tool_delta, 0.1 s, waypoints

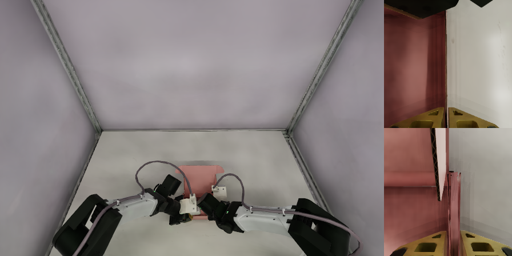R 112 827 347, 0 80 60, 100 -1 1, 7. L -2 823 302, 64 77 -1, 1 -2 -100, 1. Camera 861, 0 71 70, 100 -1 0

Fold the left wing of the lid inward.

R499501500499500500499 L500500500501501501499
